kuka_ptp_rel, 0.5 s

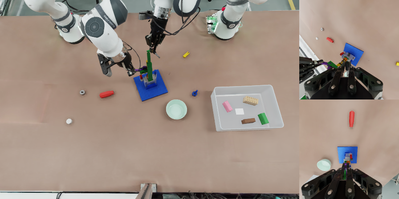R joints 60 11 -17 -114 22 129 100, 417 -63 231, -8 25 -97, -93 -36 -1, 8. L joints -49 -2 -14 -140 44 157 37, 287 37 219, 44 -23 -87, -58 66 -47, 14. Camera 871 50 1022, -35 -4 -94, 0 100 -4

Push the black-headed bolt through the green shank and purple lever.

R: GRIP(0.0)
L: PTP_REL {A1 -0.07, A2 7.52, A3 0.63, A4 6.36, A5 5.79, A6 5.75, A7 7.60}
L: GRIP(0.0)
